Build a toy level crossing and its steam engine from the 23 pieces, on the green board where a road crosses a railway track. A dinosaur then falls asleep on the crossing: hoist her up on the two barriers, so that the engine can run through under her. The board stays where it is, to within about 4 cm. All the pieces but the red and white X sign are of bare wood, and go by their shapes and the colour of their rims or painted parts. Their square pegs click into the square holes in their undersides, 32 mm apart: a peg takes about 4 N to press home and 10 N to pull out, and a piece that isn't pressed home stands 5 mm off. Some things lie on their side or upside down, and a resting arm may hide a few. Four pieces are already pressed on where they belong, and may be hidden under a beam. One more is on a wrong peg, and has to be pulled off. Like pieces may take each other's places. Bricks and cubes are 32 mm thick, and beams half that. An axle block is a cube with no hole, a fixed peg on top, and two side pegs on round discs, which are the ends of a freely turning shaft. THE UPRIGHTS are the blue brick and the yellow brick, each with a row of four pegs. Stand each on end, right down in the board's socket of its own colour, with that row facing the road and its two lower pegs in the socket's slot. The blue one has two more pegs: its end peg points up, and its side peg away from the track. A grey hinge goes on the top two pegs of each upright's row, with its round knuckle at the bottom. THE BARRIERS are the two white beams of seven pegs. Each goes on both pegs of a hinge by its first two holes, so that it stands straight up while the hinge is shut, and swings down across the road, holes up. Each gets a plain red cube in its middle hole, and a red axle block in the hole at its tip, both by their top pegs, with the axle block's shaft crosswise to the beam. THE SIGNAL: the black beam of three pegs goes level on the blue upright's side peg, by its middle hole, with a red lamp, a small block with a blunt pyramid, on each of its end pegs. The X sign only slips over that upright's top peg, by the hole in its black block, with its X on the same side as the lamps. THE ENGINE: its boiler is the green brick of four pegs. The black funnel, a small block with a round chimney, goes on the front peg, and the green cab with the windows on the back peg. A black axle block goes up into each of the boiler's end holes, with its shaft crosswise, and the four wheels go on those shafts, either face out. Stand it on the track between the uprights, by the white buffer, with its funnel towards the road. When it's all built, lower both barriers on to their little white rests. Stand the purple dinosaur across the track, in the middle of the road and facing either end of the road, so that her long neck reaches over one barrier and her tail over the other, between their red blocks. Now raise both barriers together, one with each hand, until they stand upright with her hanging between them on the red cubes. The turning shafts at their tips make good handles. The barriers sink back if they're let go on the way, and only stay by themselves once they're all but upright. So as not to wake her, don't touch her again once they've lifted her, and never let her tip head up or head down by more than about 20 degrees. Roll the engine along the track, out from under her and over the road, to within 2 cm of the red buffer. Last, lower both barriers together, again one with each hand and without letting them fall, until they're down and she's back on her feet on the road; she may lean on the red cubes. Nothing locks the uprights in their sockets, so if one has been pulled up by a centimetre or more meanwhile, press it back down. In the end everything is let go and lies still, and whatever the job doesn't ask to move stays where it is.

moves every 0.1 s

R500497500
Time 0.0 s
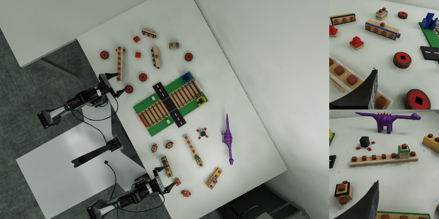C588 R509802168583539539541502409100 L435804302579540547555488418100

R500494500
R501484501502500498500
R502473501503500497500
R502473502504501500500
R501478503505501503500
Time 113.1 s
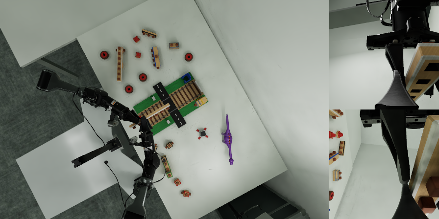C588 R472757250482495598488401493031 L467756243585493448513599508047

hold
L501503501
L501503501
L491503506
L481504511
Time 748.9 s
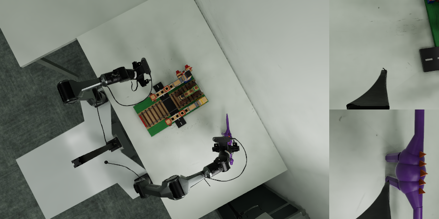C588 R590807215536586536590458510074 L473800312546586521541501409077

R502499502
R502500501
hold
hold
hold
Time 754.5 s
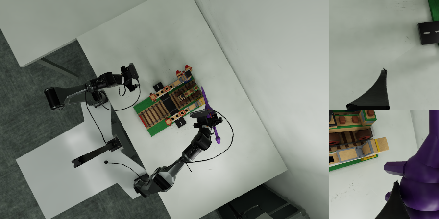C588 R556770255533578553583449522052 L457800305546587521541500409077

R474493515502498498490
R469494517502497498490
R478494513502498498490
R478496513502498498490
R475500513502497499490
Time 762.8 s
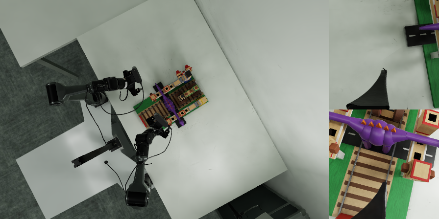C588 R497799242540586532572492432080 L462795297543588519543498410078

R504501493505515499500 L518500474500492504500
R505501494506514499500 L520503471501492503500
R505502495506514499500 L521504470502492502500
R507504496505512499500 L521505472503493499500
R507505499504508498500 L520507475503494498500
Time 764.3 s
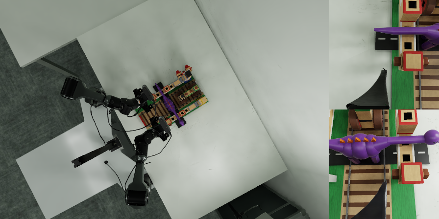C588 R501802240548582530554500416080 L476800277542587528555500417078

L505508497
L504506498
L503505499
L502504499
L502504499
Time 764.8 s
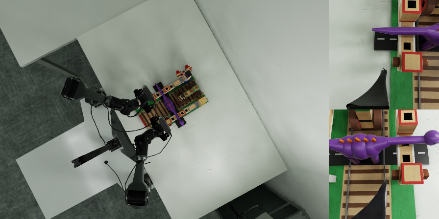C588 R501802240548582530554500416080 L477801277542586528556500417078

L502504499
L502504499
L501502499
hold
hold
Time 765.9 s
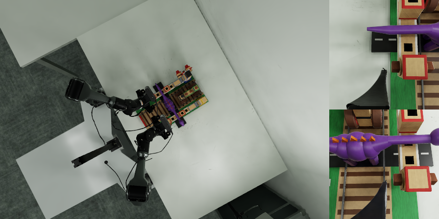C588 R503808242549582529554498416080 L479807277542586528554501416078

R506510506 L506510506
R505508505 L505508505
R505507505 L505508505
R505505504 L504506504
R505505504 L503506504
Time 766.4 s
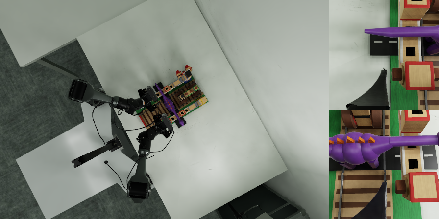C588 R505811243549582529554498416080 L481811278542586528554501416078

R505506504 L503506504
R504505504 L503506504
R503503503 L502503504
R502501502 L501501503
R501500502 L500500503
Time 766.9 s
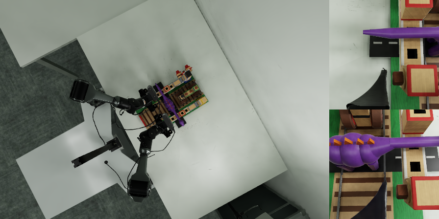C588 R506812244549582529554499416080 L482813279542586528554501416078

L500500503
R501499501501500501460 L500500503499499500460
R501499500501500501460 L500500502499499500460
R500499500501500500460 L500500501500500500460
R500500500501500500460 L500500500500500500460
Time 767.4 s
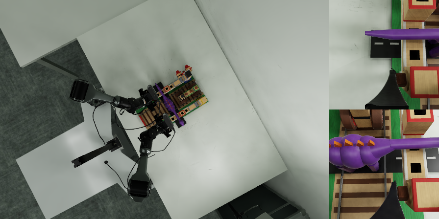C588 R506813244548582530554499416057 L482813280542586528555501416057

R500500500500500500460 L500500500500500500460
R500499500500500500460 L500500500500500500460
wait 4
R500498500 L500499500
R500497500 L499497499
R499494500 L499495499
R499492500 L500492499
R499487501501500499490 L500488499501500499490
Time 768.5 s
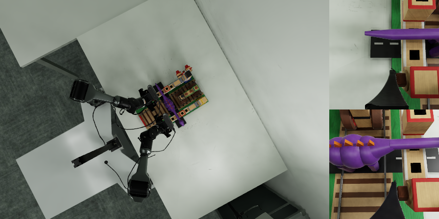C588 R506812244548582530554500416057 L482812279542586528554501416057

R499483502502499498490 L501483499501500498490
R500478502502500497490 L502477500502500497490
R501475502502500496490 L503472501502500496490
R503470503503500496490 L504468502502500495490
R505466504503500496490 L505464503503500495490
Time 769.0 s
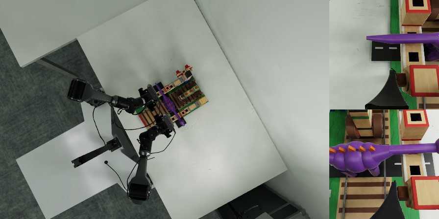C588 R507806244550580532554500416057 L482806280544585529554501416057

R508462505503500495490 L508460505503500494490
R510460506504501494490 L510458508503499493490
R513457508504500494490 L514455509504500493490
R516456509504500493490 L515453511504500493490
R520455511504500493490 L520452514505500492490
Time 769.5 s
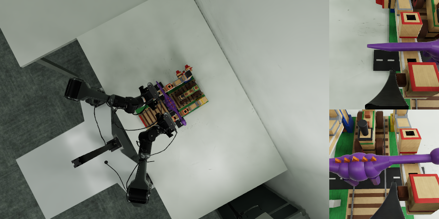C588 R510792247555576535553500415057 L486793282548581533555501417057

R523455512505500492490 L523452517506500491490
R527457514505500492490 L527453520506500491490
R530458516505500492490 L530455521506500491490
R532461519505500492490 L533459522506500491490
R532465521504500492490 L534465521506500492490
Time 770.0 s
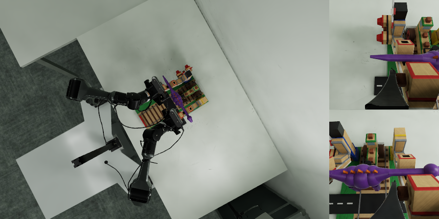C588 R521776253562568540553501415057 L497776289557573537555500416057

R533470522504500492490 L534470522505501493490
R534473522504499492490 L535473522505501493490
R533478522504499493490 L535478522505501493490
R534480523504499493490 L535481521504500494490
R532484522503499493490 L533485520504500495490
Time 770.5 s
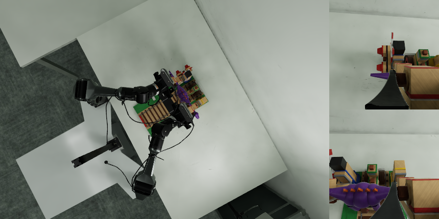C588 R534767261568560543553501415057 L510767298564565541555500416057

R531487521503499493490 L532488519504500495490
R528491520502499494490 L529492517504501495490
R525493518502499494490 L526494515503501496490
R517495513501499496490 L518496510502501497490
R514497511501499496490 L516498508502500498490
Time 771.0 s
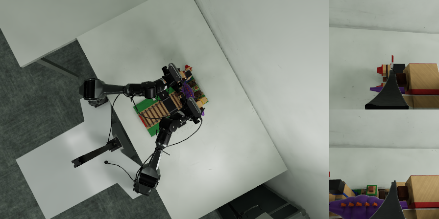C588 R544764268571554545553501415057 L520764304567560544555500416057

R513497510501499496490 L514498507
R512498510501499497490 L513499506502500498490
R511498509501499497490 L512499506
R510499508 L510499505
R509499508 L510499505501501499490
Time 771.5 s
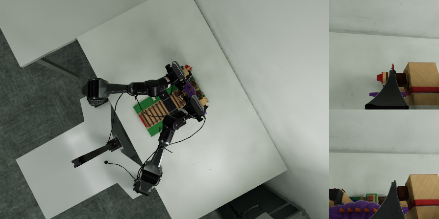C588 R549763271572552546553501415057 L525764307568558545555500416057

R506499506 L507500503
R505499506500499498490 L507500502501500499490
R506499505 L507500502
R506499505 L506500502
R504499504 L505500502
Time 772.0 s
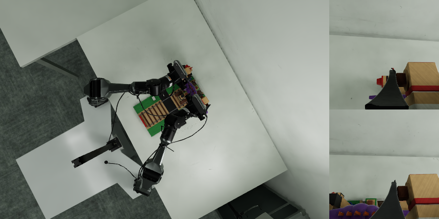C588 R551763272573551546554500416057 L527764308569557545555500416057

R502500503 L504500501
R501500503 L503500500
R501500503 L503500500
R501500502 L503500500
L503500500
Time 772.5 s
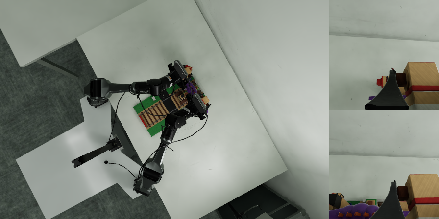C588 R551763272573550546554500416057 L527764308569557545555500416057

L502500500
hold
hold
hold
R500500501501500499522 L501500500500501499522
R500500501501500499522 L501500500500501499522
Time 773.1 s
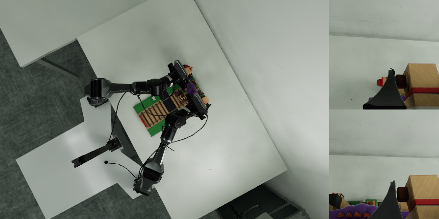C588 R551763273573550547554500416068 L528764309569556545555500416068

R500500501501500499518 L500500500500500499518
L498499499
R499501498 L497498499
R499500498 L498497499
R499499498 L498496499
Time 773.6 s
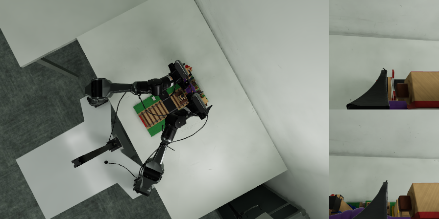C588 R552764273573550547554500416078 L528765309569557545555500416077

R489493494500500501500 L489490493
R480488488 L480485488500500500500
R473481482 L472477483
R468478480500501501500 L468474481
R477484484 L475481487
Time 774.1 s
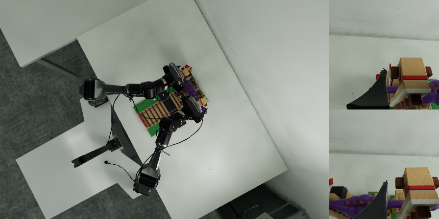C588 R544759268573550548555501416078 L521758303570556544554499416077

R477487486498501501500 L470489497499501504500
R475490487498500501500 L464494505499503506500
R475491488497500502500 L462496507499504507500
R474503496497498503500 L460502510499504506500
R474516503496496505500 L459508512499505506500
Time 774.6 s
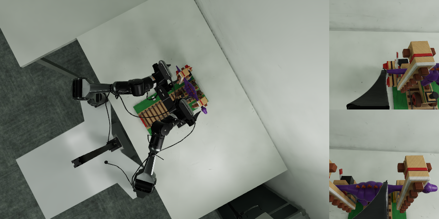C588 R535756265571552548556499417078 L507755305569560541550501414077

R471527508496495507500 L458512513498506506500
R479521507497496506500 L473507507499505503500
R480524508497496506466 L474508505499505501500
R481529511497496506466 L470511506499505501500
R479537513496495507480 L464514508499506501500
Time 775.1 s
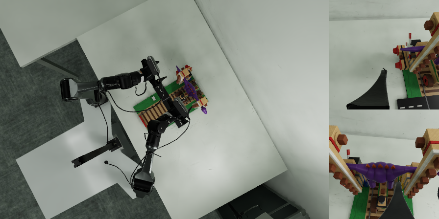C588 R527765268565558548560499420046 L492760309567564536545503411077

R483529511497496505500 L475509504498504500500
R484531511497496506500 L476510503499504499500
R484534511497496506500 L473513504499503498500
R482540513496496507500 L467517506500503498500
R484542513496496507500 L472515504
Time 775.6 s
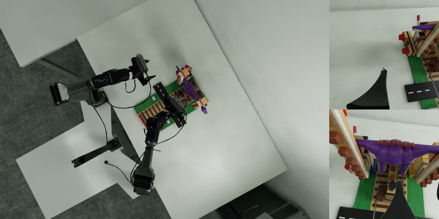C588 R522778271559565548564498423045 L479766312569565532542501409077

R487539512497497506500 L480511502
R490534510498497505500 L486507501
R492528508498498505500 L490505501
R493522506498498504500 L492503501
R496517506499499503500 L496501500
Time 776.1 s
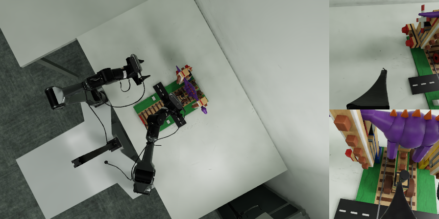C588 R519789274554569548566499425045 L473770313569565532541501409077

R498515505
R499514505 L501497499
R499513505 L501497499
R499512505499499502500 L501497499
R500511504 L501497500
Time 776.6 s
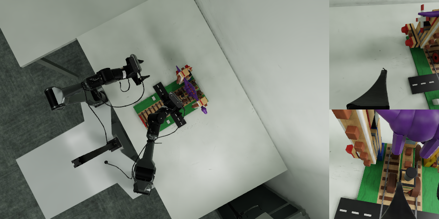C588 R519794276553570548567500426045 L473770313570564531541500409077

R501509504 L501498500
R501506503
R501503502
R500501502
hold
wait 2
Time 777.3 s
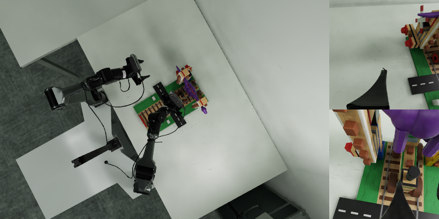C588 R519795277552571547567500426045 L473770313570564531541500409077

hold
hold
hold
hold
hold
R504505502
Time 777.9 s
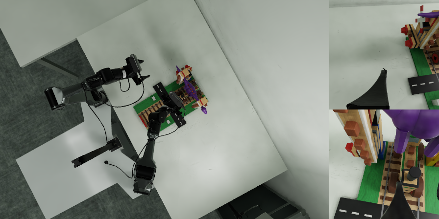C588 R519795277552571548567500426045 L473770313570564531541500409077

R508509505500500499500
R512514508
R513516510
R513514510
R512511509
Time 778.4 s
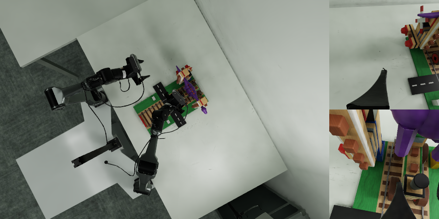C588 R523802280552572547567501426045 L473770313570564531541500409077

R510508508
R508506507
R505503504
R503500502
R502498501
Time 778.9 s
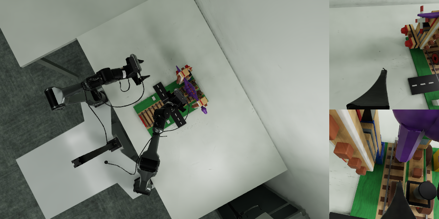C588 R525804282552571547567501426045 L473770313570564531541500409077

R502498501
R501498501500499499495
R501499500500499499495
R501499500500499499495
R501499500500499499495
R500499499499500499495
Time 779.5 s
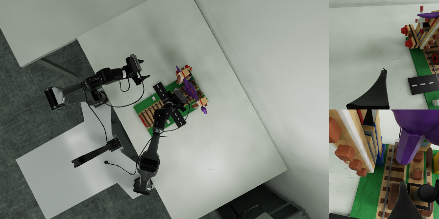C588 R526804282552571548568501426036 L473770313570564531541500409077

R500500499499500500495
R500500499500500500495
R500500499500500500495
R500500499500500500495
R500500499500500500495
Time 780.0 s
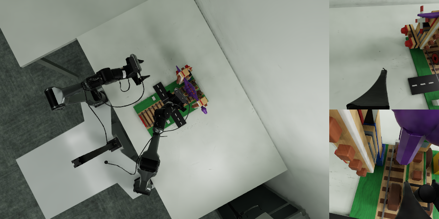C588 R526804282552571548568500427027 L473770313570564531541500409077

R500500499500500500495
R500500499500500500495
R500500500500500500495
R500499500500500500495
R500499500500500500495
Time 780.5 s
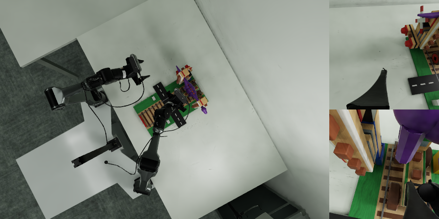C588 R526804282552571548568500427018 L473770313570564531541500409077

R500499500500500500495
R499499500500500500495
R499499500500500500495
R499499500500500500495
R489500495500500501508
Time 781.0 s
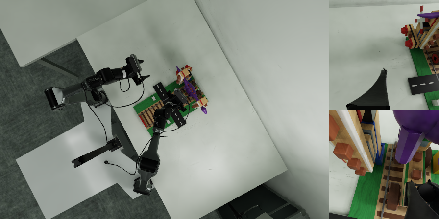C588 R526804282552571548568500427017 L473770313570564531541500409077

R478501490
R470502483
R466502480
R465502479
R465502480
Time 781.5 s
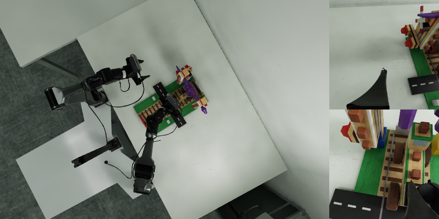C588 R514804274552571547568499427017 L473770313570564531541500409077

R465502480
R466501480
R465502479
R465501479
R465501478500502500500
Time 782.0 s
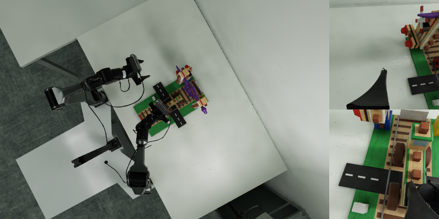C588 R500804266551571549569500427017 L473770313570564531541500409077

R466501478
R466501478
R466501477
R468501478
R470501479
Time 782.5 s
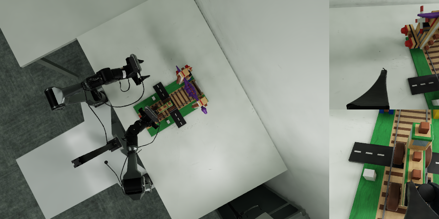C588 R486804257551571548568501427017 L473770313570564531541500409077

R481501485
R485501487499501500500
R486501488
R489501490
R489501490
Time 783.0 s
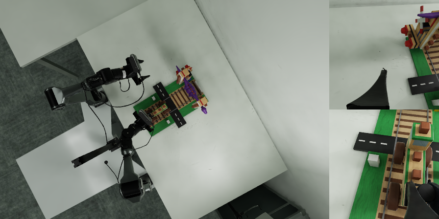C588 R479804253551571549569500428017 L473770313570564531541500409077

R490501490
R492501491
R493501492
R494501492
R495501493
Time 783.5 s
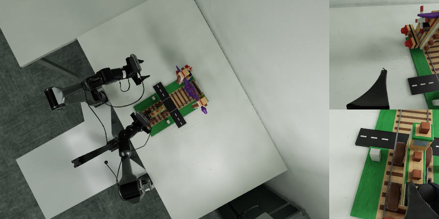C588 R476804251551571549569500428017 L473770313570564531541500409077

R496501493
R496501493
R495501493
R495501493
R497501494
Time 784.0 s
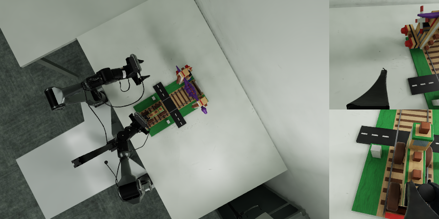C588 R474804250551571549569500428017 L473770313570564531541500409077

R499501495
R500501496
R501501496
R501501496
R501501496
R501501496
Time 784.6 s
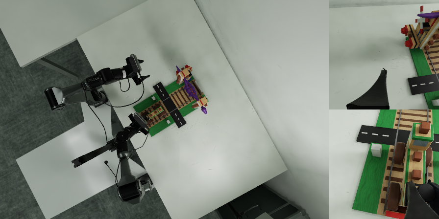C588 R473804250551571549569500427017 L473770313570564531541500409077

R501501497
R502500498
R502500498
R502500499
R501500499
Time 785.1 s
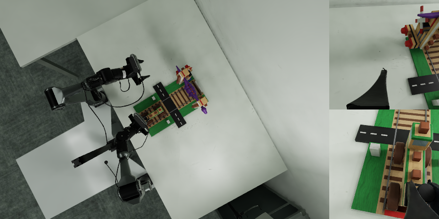C588 R473804249551571548568500427017 L473770313570564531541500409077

hold
R500500500500501500528
R500500500500501500528
R499500501500500501516
R498501502
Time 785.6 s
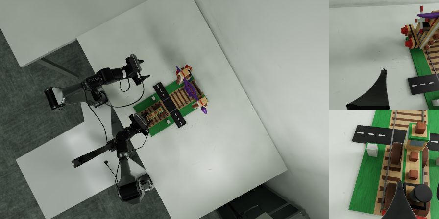C588 R474804248553571546567499426044 L473770313570564531541500409077

R498501502
R497500503
R498500503
R491491497
R485482491
R482475486
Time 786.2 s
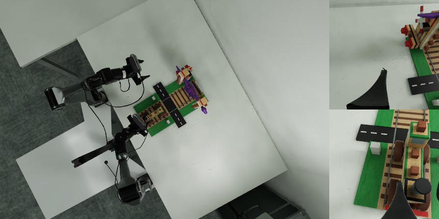C588 R471801247551572548568501426044 L473770313570564531541500409077

R483473482
R490482486
R497491492
R501497496
R502498498
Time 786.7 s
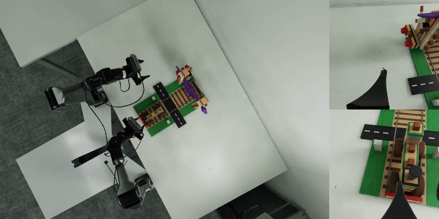C588 R467796244550572548568501427044 L473770313570564531541500409077

R502498498
R502498498
R502499499
hold
hold
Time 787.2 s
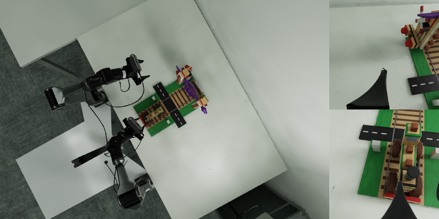C588 R467796243551572547567500426044 L473770313570564531541500409077

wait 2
R503489500 L505490499
R506478501 L509481498499500501500
R518465504501501500500 L524473496499498503500
R531459507502502500500 L536474494499497505500
R538462508502502500536 L541482493499495505500
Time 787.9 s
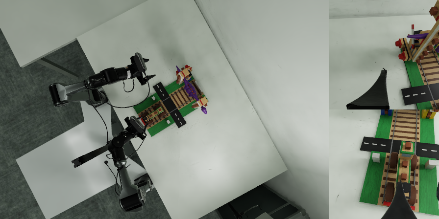C588 R473784245552571548567502426051 L483758311571562532541500409077

R538468507502502499536 L539489494500493504500
R535474507502502499522 L536493494500493503500
R534476508502501498500 L536496493501493502500
R535476509503501498500 L537498491501493501500
R535477510503501498500 L537499491501493500500
